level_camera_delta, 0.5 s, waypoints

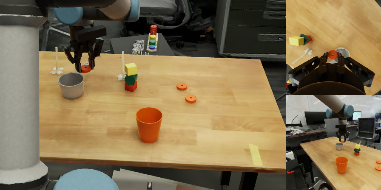R -186 642 1080, -1 100 0, -85 -1 -53, 34. Camera 757, 0 58 82, 100 0 0

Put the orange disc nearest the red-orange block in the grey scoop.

R449515502500500500466
